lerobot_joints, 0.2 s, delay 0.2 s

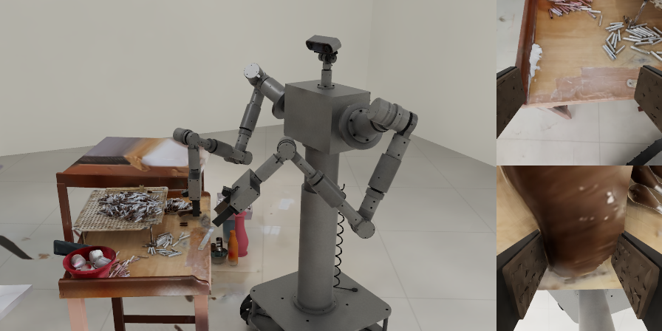R joints 134 -117 -75 -83 -7 118 43, 507 -168 27, -1 0 -100, -47 -88 1, 44. L joints 58 108 -82 -113 -9 91 -6, 605 211 188, 60 -36 -71, -52 -86 0, 78. Torso joints 167. Base. Camera 1256 1475 872, -48 -81 -34, -86 52 0
{"right_j1.pos": 134.5, "right_j2.pos": -116.6, "right_j3.pos": -75.3, "right_j4.pos": -82.5, "right_j5.pos": -6.8, "right_j6.pos": 117.7, "right_j7.pos": 42.9, "right_grip.pos": 57, "left_j1.pos": 58.0, "left_j2.pos": 108.2, "left_j3.pos": -82.3, "left_j4.pos": -112.9, "left_j5.pos": -8.9, "left_j6.pos": 90.9, "left_j7.pos": -5.9, "left_grip.pos": 100, "t1.pos": 166.8, "forward.pos": 0.0, "left.pos": 0.0, "turn_left.pos": 0.0}

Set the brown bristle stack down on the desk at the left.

{"right_j1.pos": 138.8, "right_j2.pos": -113.8, "right_j3.pos": -79.9, "right_j4.pos": -84.9, "right_j5.pos": -2.5, "right_j6.pos": 121.0, "right_j7.pos": 28.3, "right_grip.pos": 48, "left_j1.pos": 49.3, "left_j2.pos": 103.7, "left_j3.pos": -86.2, "left_j4.pos": -103.8, "left_j5.pos": -30.6, "left_j6.pos": 93.8, "left_j7.pos": 11.2, "left_grip.pos": 100, "t1.pos": 166.9, "forward.pos": 0.0, "left.pos": 0.0, "turn_left.pos": 0.0}
